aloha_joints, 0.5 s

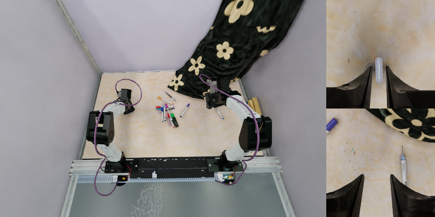R joints 4 89 64 -33 -7 -10, 359 -261 97, 49 17 -86, 29 -96 -3, 47. L joints -6 100 56 -16 -16 -27, 378 297 18, 50 21 -84, 42 -91 3, 23. Camera -159 27 963, 50 2 -87, -1 -100 -3
[-0.113, 1.742, 0.979, -0.281, -0.271, -0.467, 0.24, 0.078, 1.554, 1.116, -0.581, -0.123, -0.173, 0.49]

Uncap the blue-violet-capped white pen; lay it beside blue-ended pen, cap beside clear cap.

[-0.107, 1.757, 0.975, -0.306, -0.276, -0.468, 0.26, 0.549, 1.848, 1.408, -0.727, 0.432, 0.960, 0.48]
